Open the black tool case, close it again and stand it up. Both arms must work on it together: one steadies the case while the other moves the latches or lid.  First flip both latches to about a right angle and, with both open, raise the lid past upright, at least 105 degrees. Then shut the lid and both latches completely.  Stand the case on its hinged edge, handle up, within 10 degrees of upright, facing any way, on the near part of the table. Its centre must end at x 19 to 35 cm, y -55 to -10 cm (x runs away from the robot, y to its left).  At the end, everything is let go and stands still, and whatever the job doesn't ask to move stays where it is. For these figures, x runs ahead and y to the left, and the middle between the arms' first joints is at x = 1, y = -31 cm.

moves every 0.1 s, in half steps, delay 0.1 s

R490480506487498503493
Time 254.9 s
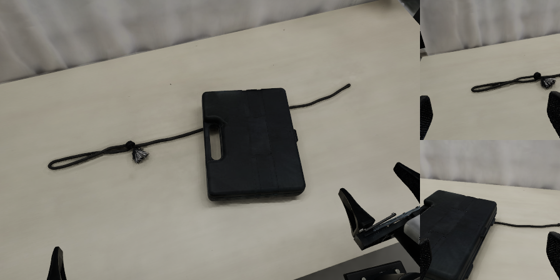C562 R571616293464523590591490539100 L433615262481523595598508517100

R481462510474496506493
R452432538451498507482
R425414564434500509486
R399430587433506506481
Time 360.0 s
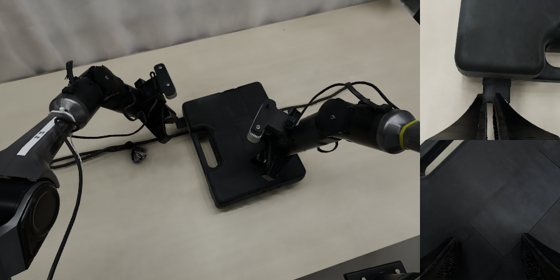C562 R531647322458588520541499591054 L481648344548584525543502410006

L499498496
L499498494
L498496493
L497498495
L497498495
L498496493
L498496493
L498498493
R506524485493498496500 L497514495
R511546472487496495500 L497528495
R516558459481496491500 L498540493
R519572447474494488500 L498546491
R521570447474496488500 L498546489494500499500
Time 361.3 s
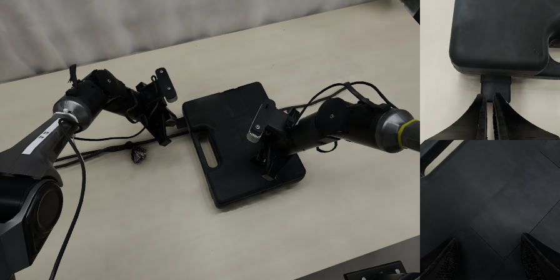C562 R531647322457588520541499591054 L481651344549584524543502410006

R520564449476496488500 L501550488492500498500
R518560451478496490500 L503554486492500500500
R517560448478496490500 L508554485492500498500
R515560446478494490500 L510546486492502498500
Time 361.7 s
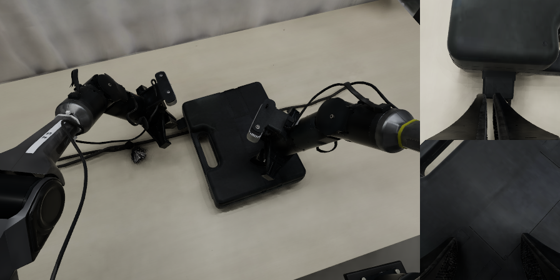C562 R531647322457588520541499591054 L480655344549584525543502410006

R513560446476494490500 L512540484492502498500
R512560443476494490500 L516536485492502498500
R510560441476492490500 L518534486494502499500
R509560438474492490500 L522532487494502499500
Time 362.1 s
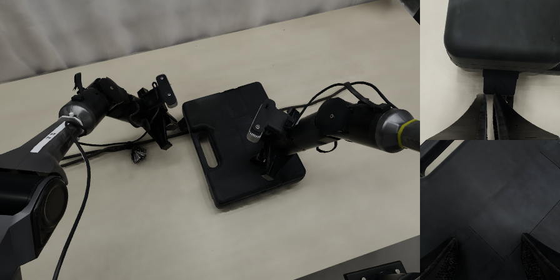C562 R531647322457588520541499591054 L481657345549584525543501410006

R507560436474492490500 L526530488494504499500
R506560433474492490500 L529526489494504499500
R506560432474490490500 L531520491494504499500
R506560432474490490500 L537514492
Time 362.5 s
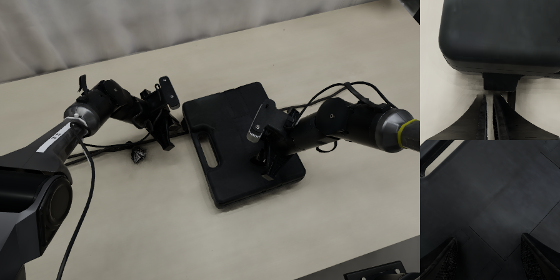C562 R531647322457588520541499591054 L482659345549584525543501410006

R506560433474490490500 L539508493497504497500
R506560432474490490500 L540502495
R506560432474490490500 L542498496
R506560432474490490500 L541496493499502496500
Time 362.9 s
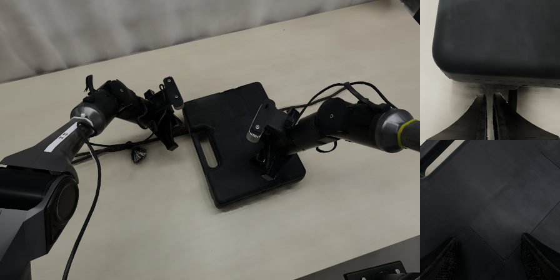C562 R531647322457588520541499591054 L484661346548584524543502410006

R506560433474490490500 L536492494
R506560432474490490500 L537492492499504496500
R506560433474490490500 L537492492499504494500
R505520472491498496500 L511492488499502496500
R501480513508504502500 L487490485
R502492507 L474482479
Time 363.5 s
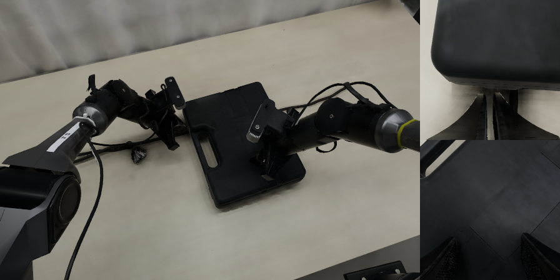C562 R530647322457588520541500591054 L484661346548584524543501410006

R501496502 L460472476
L456450479500490498510
L460436480500480498510
R502492500503506503500 L446408458499462496528
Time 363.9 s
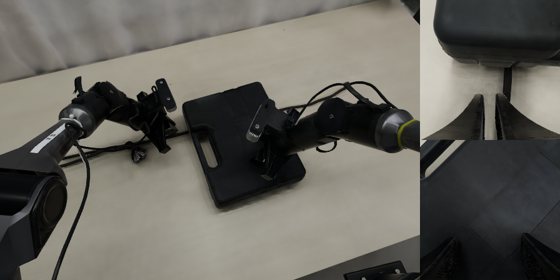C562 R530647322457588520541500591054 L479658343548584525544501410013

R502486500507512506500 L427390437499446496523
R498476501513524513500 L408390412499438496530
R494468499516536518500 L397400399499434496519
R484464500519544523492 L394420384499436494526
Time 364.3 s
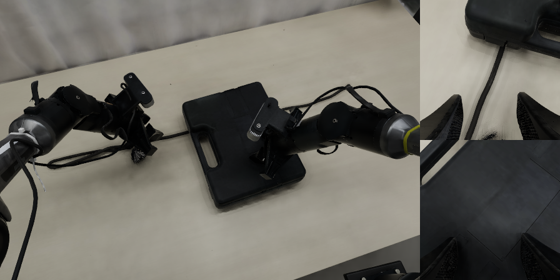C562 R530645323456586527547496588054 L468641332541584536567500426051

R477464503519546525492 L396436376501438494517
R462468505518546527491 L397450370504438493522
R453472507518548527494 L400458367506438493514
R434482509519548525492 L406466370510440494518
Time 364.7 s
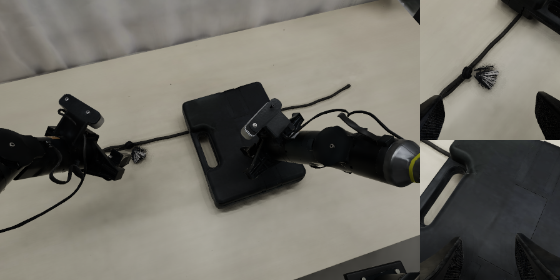C562 R524639323454575547567494574043 L452630312528583549588498453082

R423494510518550521494 L413474376512442495511
R415508512515548516493 L434484406511456497509
R409510517515546514495 L454490433509468498500
R414512516513542513494 L476496463506482499500
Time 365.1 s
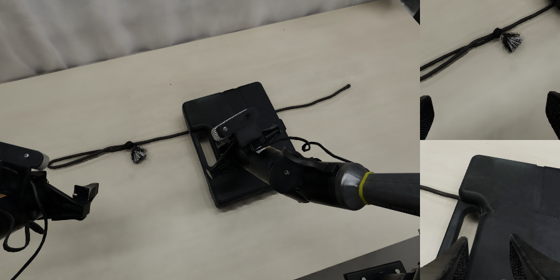C562 R510639324460565565583496555034 L439625294514579560598498480098

R421516514511538513500 L488498481502490500500
R444514509508530510500 L495502488
R465510508506522508500 L496502491
R486506505503514503500 L498500493
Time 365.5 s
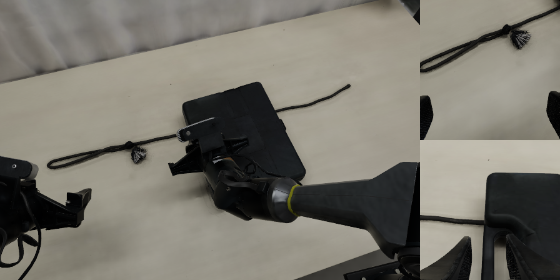C562 R496642326469558575592498539029 L437624291510578562599498486099

R499502506501508502500 L499500494
R503500503 L499500494
L499500494
R503500503 L499500494
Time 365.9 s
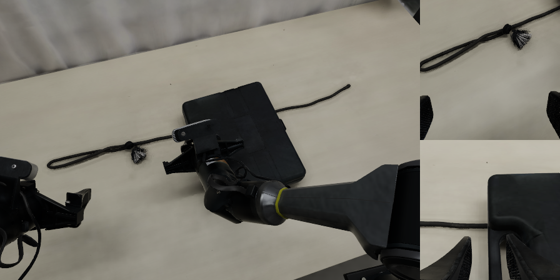C562 R495642326471557577593499536029 L436625291510578562599499486099

L499500494
R503500503 L499500494
L499500494
L499500494
L499502494
L499502496
